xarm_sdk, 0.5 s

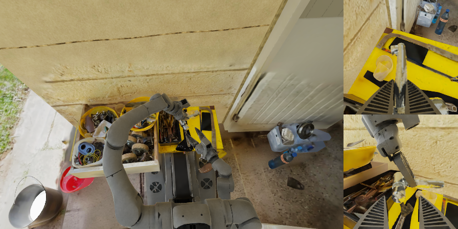R 470 -82 141, 86 41 -30, 43 -90 2, 67. L 591 -66 129, 16 -46 -87, -94 -33 0, 22. Camera 5 53 1199, 50 -1 -87, -6 -100 -2
right.set_servo_cartesian([469.8, -82.4, 141.0, 176.1, -72.4, 29.3])
right.set_gripper_position(473)
left.set_servo_cartesian([591.5, -65.7, 128.9, -180.0, -29.3, -70.7])
left.set_gripper_position(157)

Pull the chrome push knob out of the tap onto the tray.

right.set_servo_cartesian([476.1, -71.5, 144.3, 178.5, -73.2, 28.3])
right.set_gripper_position(479)
left.set_servo_cartesian([599.1, -61.9, 133.7, -179.6, -29.6, -71.0])
left.set_gripper_position(0)
